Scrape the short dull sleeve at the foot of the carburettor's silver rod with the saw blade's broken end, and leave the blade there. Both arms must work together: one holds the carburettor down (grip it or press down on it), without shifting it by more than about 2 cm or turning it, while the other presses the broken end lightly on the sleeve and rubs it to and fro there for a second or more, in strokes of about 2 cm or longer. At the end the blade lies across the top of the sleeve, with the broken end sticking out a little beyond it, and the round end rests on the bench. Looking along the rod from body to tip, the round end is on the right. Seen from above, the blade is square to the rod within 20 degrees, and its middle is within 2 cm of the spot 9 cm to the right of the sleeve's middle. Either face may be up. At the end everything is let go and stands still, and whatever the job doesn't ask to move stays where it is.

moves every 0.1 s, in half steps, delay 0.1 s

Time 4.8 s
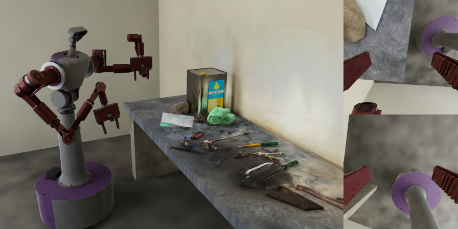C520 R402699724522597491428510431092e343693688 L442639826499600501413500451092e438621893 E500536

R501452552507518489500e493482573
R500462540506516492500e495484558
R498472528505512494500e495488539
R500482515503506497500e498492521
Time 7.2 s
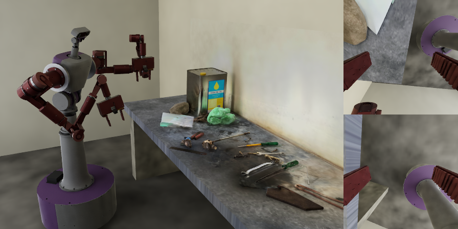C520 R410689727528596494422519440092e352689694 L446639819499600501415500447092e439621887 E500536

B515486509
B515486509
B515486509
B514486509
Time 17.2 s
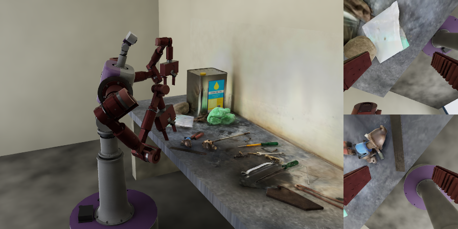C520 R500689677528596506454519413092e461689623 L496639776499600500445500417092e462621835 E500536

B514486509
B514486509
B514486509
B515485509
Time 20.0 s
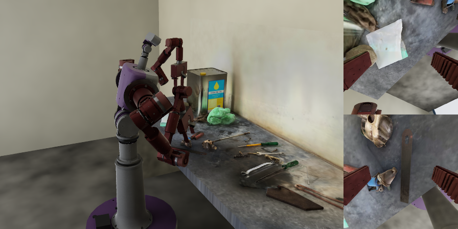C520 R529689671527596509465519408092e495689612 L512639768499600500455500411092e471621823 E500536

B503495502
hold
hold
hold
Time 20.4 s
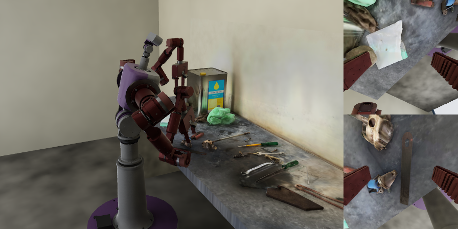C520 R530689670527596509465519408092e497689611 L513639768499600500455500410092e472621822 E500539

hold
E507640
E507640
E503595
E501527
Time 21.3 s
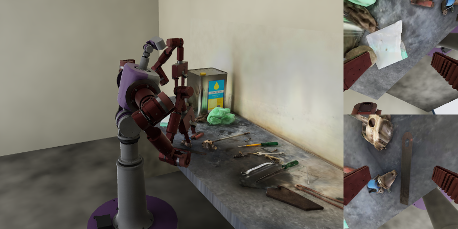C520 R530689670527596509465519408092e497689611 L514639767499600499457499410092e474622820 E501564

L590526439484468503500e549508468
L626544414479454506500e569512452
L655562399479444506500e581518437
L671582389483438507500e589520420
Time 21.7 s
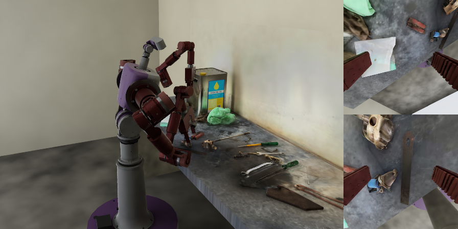C520 R530689671527596509466519408092e498689611 L535646754499599487484487402092e483623813 E501564

L677600385487434508500e588522410
L672614392492434506500e582522401
L656616401497438501500e573522398
L636610418501444498500e558520404
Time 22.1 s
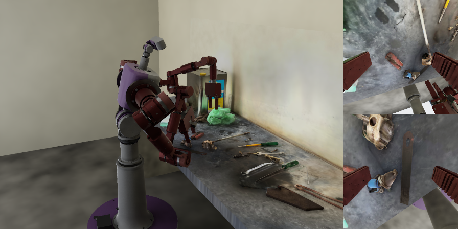C520 R530689671527596509466519408092e498689611 L572668730504598478534478409092e500628795 E501564

L609594434503456497500e546516414
L578570453503468497500e531512433
L544540471501482496500e518508460
L515514486e505504485
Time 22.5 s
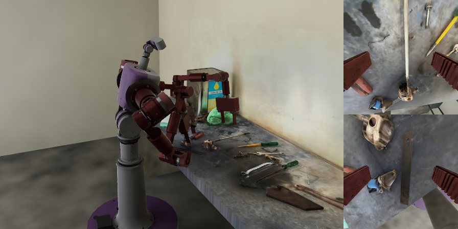C520 R530689670527596509465519408092e498689611 L594687717513598483560478423092e509631779 E501564

hold
hold
hold
hold
R504510499498500506460 L498508493500500500460
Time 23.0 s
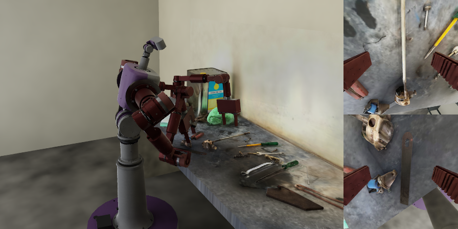C520 R530689670527596509465519408092e497689611 L595687716513598483560478423092e510632777 E501564

R509518499497500514460 L496518486500500500460
R509520497497500514475 L496520486500498500465
R509520497497500514488 L496522486500498500479
R509522497497500516495e520498496 L497524484500500500492
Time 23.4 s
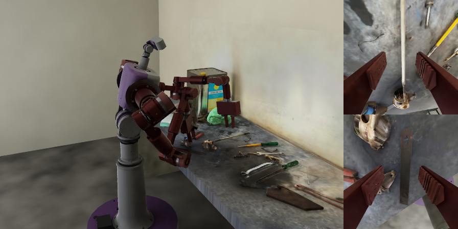C520 R531692670519598508464514408049e498688611 L594690714513598483562478424041e510633776 E501564

R511522498497500516500e527498494 L497524484
R513522498497500516500 L496524486
R507512498499500510500 L499514491
R503514499498500506500 L500512494502498501500
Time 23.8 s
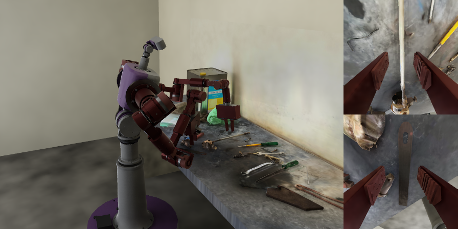C520 R533697670508600506463508408047e501688611 L594695711513598483561478424037e510636775 E501564

R502520501498500506500e517504487 L500516494
R503522499498500506500e522504484 L500516494
R505520497 L499514496
R503518499497500503500 L501514496
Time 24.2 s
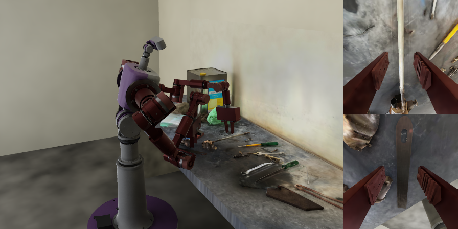C520 R534701670503600505463505407047e504689609 L594698710513598484562479424037e510637773 E501564

R501516498 L501512496
R502510501499500502500e518502489 L499508496
R502510501e523502487 L501508498
R503512499497500501500 L503510499
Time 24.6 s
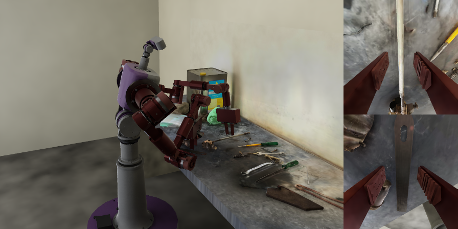C520 R534704670501600503462504407047e505689607 L594700709513598484562479424037e510638773 E501564

R501510498 L501510498
R500510500 L501508498
R500510500 L501506498
R500508500e518500489 L501506498
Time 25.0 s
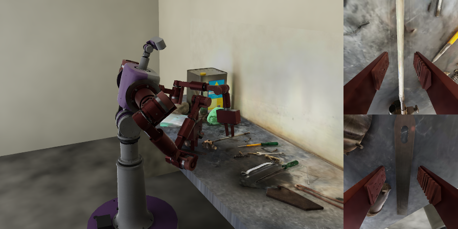C520 R534706670501600502462503407047e507690605 L594703709513598484562479424037e510639772 E501564

R500506500e523500489 L501506498
R503506499 L501506498
R501506498497500501500 L500504500
R500506500 L500504500
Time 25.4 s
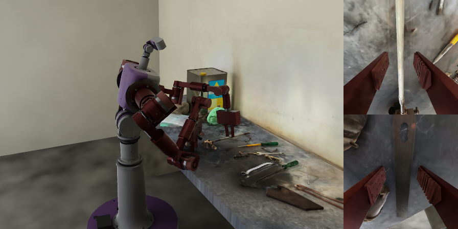C520 R534708669500600502462502407047e509690604 L594704708513598484562479424037e510639772 E501564

hold
R500502500e516500491 L501502498
R500504500e518500489 L503504499
R503506499 L502504501
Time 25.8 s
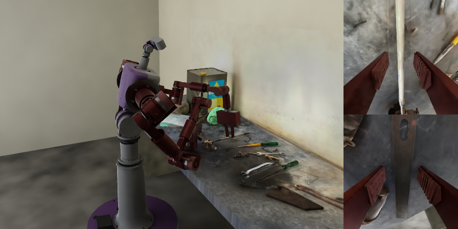C520 R534709669500600501462501407047e510690603 L594704708513598484562479424037e510640771 E501564

R500504500 L500504500
R500504500
R500504500 L501502498
R500504500e515498492 L501504498
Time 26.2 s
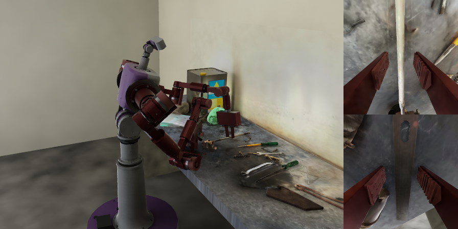C520 R534709670501600501463501407047e511690602 L594705708513598484562479424037e510640771 E501564

R500506500e518498491 L500504500
R501506498 L500504500
hold
hold
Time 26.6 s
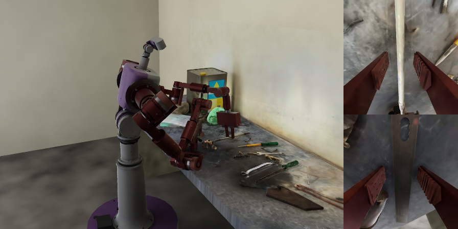C520 R534710669500600501463501407047e512690601 L595706708513598484562479424037e509640771 E501564

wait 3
R500504500
R501506498
R499508497
R499508497
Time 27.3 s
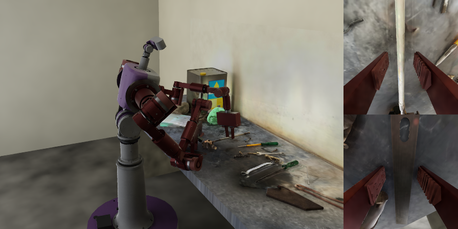C520 R534711669501600501462501407047e513691600 L595706708513598484562479424037e509640771 E501564

R501504498
Re511498498
R500500500497500501472e511498499
R500500500497500501472
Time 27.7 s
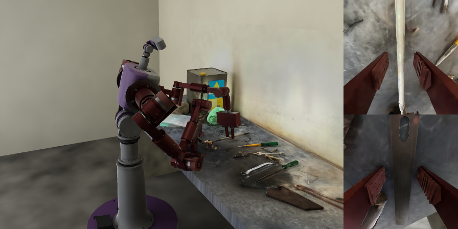C520 R534711669500600501462501407038e513691600 L595706708513598484562479424037e510640771 E501564

R500500500500500500489 B500500500
R500500500500500500490
R501504503500500500490
hold
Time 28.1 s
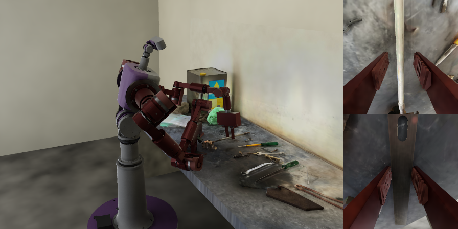C520 R534711669500600500462500408029e513690600 L595706708513598484562479424037e510640771 E501564

R500488500
R499476502
R499474502
R500482500
R500482500
R500474500503500499490
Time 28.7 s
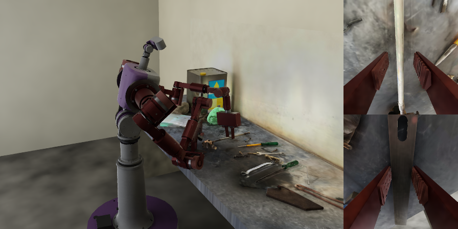C520 R534708668500600500462500407029e515689602 L595706708513598484562479424037e510640771 E501564

R500472500505500497490e518492502
R500472500e519492500
R501470503504498499490
R501482503
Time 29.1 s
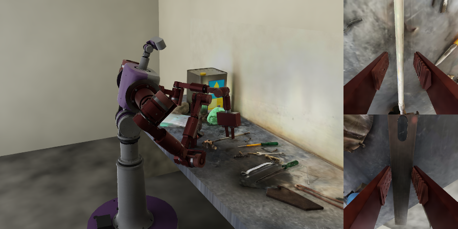C520 R534701669501600503462503407029e517687603 L595706708513598484562479424037e510640771 E501564

R500484500503500497490
R500476500505500497490
R500472500505500497490
R500472500505500497490
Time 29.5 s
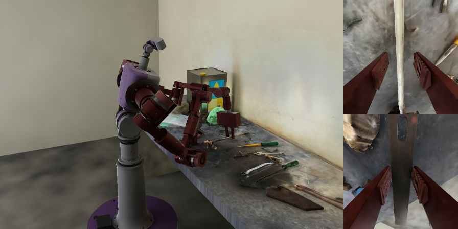C520 R534697669502600506462506408029e519686603 L595706708513598484562479424037e510640771 E501564

R500472500507498498490e539486490
R504484499
hold
hold
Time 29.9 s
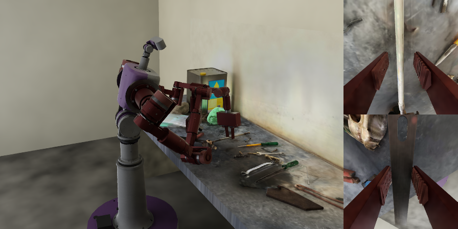C520 R534692669503599510463510408029e525684602 L595706708513598484562479424037e510640771 E501564

hold
R511498506501504498490e501498504
R545492517503512497490e503490511
R588486527506522496490e508482522
R625482529506532494490e509476528
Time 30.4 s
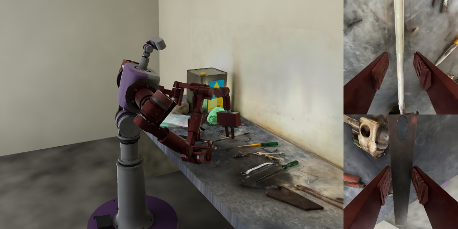C520 R544691672506599511455513412029e526682604 L595706708513598484562479424037e510640771 E501564

R647482522504536493490e509470535
R656488508502536494490e511466537
R652498492497534495490e511464537
R638508479493528496490e509464535
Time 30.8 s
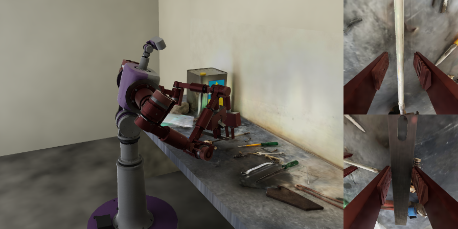C520 R573689674513599510436516425029e528676610 L595706708513598484562479424037e510640771 E501564

R615516471490522499490e508466532
R590518471490518499490e506470527
R561516476492512499490e504478520
R532512486494504500490e503488511
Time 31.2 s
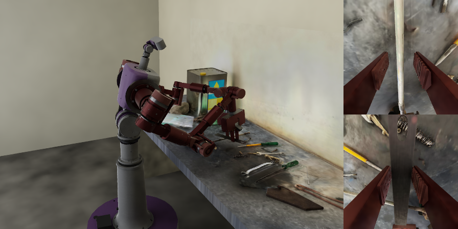C520 R597693668515599501425512435029e530669617 L595706708513598484562479424037e510640771 E501564

R512504496e501496504
hold
hold
hold
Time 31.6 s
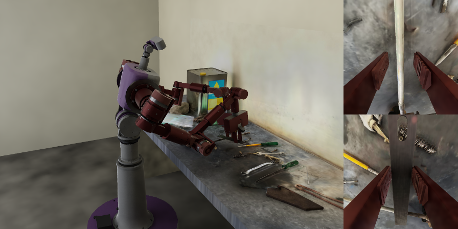C520 R598693667515599499424511435029e530668618 L595706708513598484562479424037e510640771 E501564

hold
R497502503497500497490 L500500500500500500481
R494504506493500496490 L499500502500500500481
R493504508493500496490 L499500502500500500482
R494504506494500494490 L500500500500500500487
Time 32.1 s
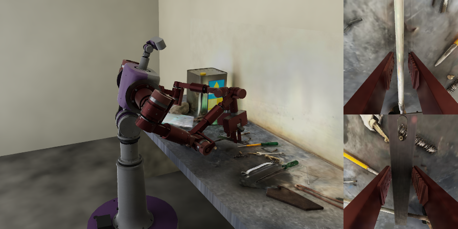C520 R598694669518598496425511435029e529668618 L595706708513598484562479424011e510640771 E501564

R497512503e506508489 L497500503
R499516502e510508484 L496500507
R503514499 L495500509
R503512499500502500490 L493500508
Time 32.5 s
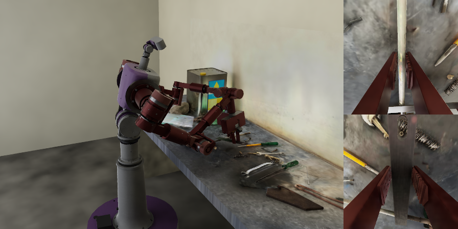C520 R597696670520598495426512434029e529670617 L594706708514598483562478425011e509641772 E501564

R494508494 L496500505
R485504487
R482502484
R479502480
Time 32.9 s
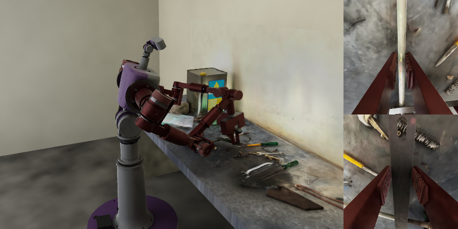C520 R595697669520598495425512435029e528671616 L594706709514597483563478425011e509641773 E501564

R481502481e498518480
R482500484e500516481
R482500484
R497504497
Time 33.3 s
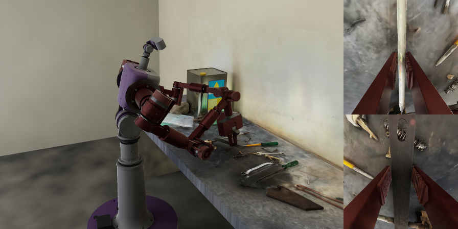C520 R591698665520598495425512435029e527675613 L594706708514597483562478425011e509641773 E501564

R511506510
R518504515
R520504517
R520504517500502500490
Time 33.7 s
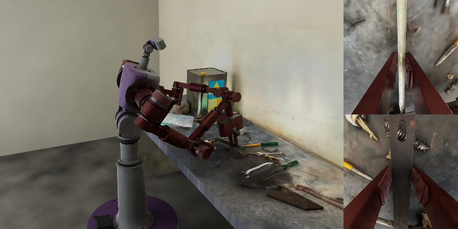C520 R594699666520598494425511435029e528674614 L594706708514597483562478425011e509641773 E501564

R520504515
R520504515
R503506503
R489508490e499516483
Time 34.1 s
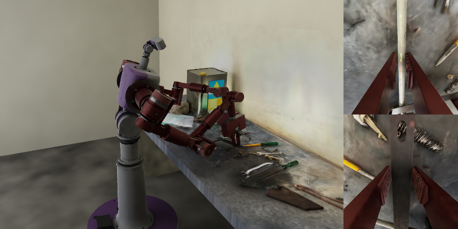C520 R597700669520598494424511436029e529672614 L594706708514597483562478425011e509641773 E501564

R482506484500502500490e496520480
R480502483
R480502483
R480502483
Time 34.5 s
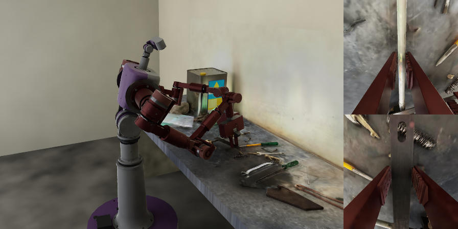C520 R593701666520598495424512436029e528674613 L594706709514598483562478425011e509641773 E501564

R480502485
R496504499
R512506508
R518504515
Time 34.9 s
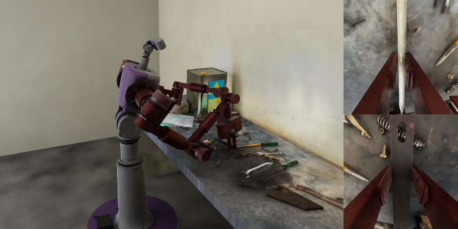C520 R591701664519598494424511436029e527676611 L594706709514598483562478425011e509641773 E501564

R520504517
R518504515
R511500510
R511502510
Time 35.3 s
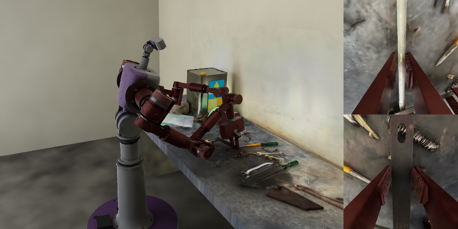C520 R595703667520598494424511436029e529674613 L594706708514598483562478425011e509641773 E501564

R513504511
R512502508
R501504503
R492508497500496500490
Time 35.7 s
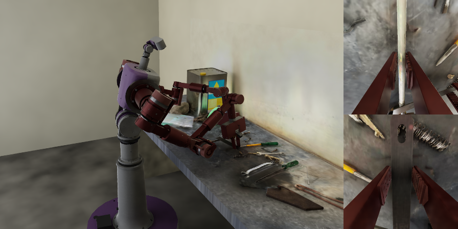C520 R597703668520598494424511436029e530673613 L594706709514598483562478425011e509641773 E501564

R494504498e503508486
R494502500500496500490e504506489
R492500499500494500490
R489500501
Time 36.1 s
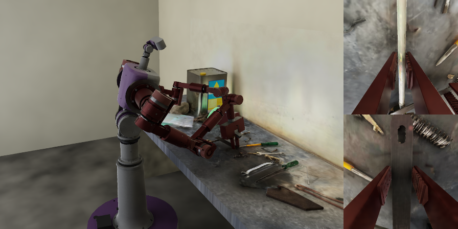C520 R595704669520598495426512434029e530674612 L594706709514598483562478425011e509641773 E501564

R489500501500496500490
R492500499
R492500499500496500490
R493500502
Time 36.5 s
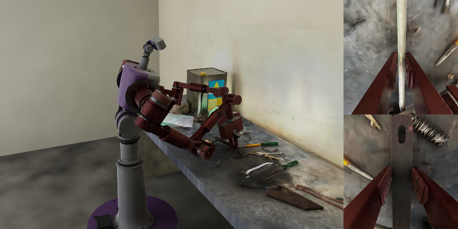C520 R594704669520598496428512432029e529675612 L594706709514598483562478425011e509641773 E501564

R496500501
R496500501500498500490
R496500501
R496500501
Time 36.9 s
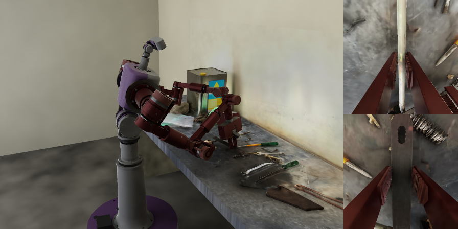C520 R593704669520598496429512431029e528675611 L594706709514598483562478425011e509641773 E501564

R494500500500498500490
R494500500
R496500501500498500490
R495500503
